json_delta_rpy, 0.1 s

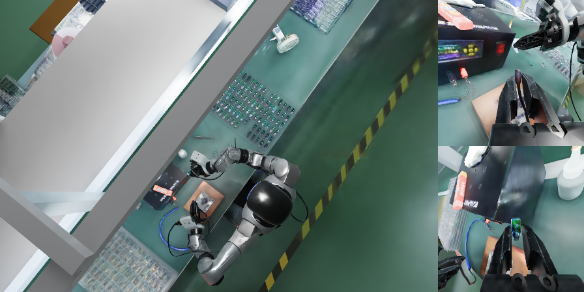R 316 80 95, 50 60 -63, 22 -79 -57, 12. L 227 177 115, 65 -69 -31, -58 -72 38, 8. Camera 164 82 1460, 9 -12 -99, -80 -60 0

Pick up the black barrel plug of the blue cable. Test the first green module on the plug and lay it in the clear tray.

{"right": {"position": {"x": -5.6, "y": 8.8, "z": 5.8}, "rotation": {"roll": 2.4, "pitch": 0.2, "yaw": 1.5}, "grip": 0.00}, "left": {"position": {"x": 1.3, "y": -1.5, "z": 2.1}, "rotation": {"roll": -1.9, "pitch": 0.7, "yaw": 3.3}, "grip": 0.00}}
